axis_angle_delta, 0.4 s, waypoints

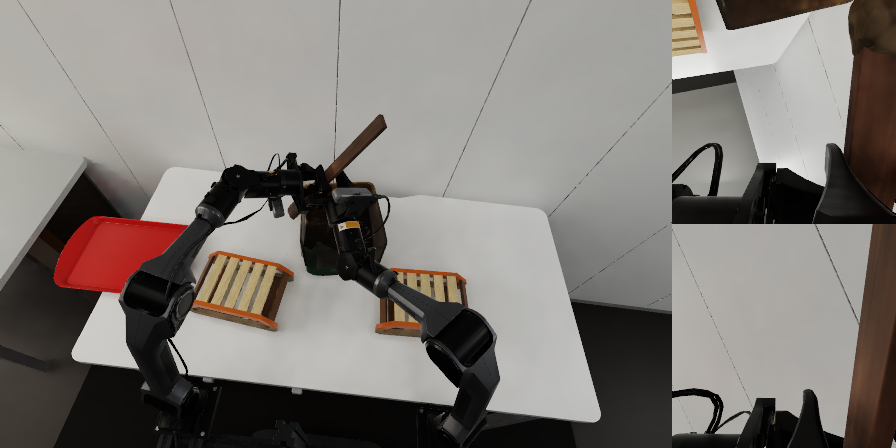R 452 19 424, 90 32 29, 42 -82 -40, 42. L 458 32 372, 42 -81 -41, 91 33 27, 27. Camera -87 -25 1022, 56 2 -83, 9 -100 3

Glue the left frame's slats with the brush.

right position: 0.1 -0.1 -0.1; rotation: -0.57 0.68 -0.47 0.3; gripper: 3.7
left position: -0.1 -0.1 0.1; rotation: -0.16 -0.06 -0.99 0.9; gripper: 0.0
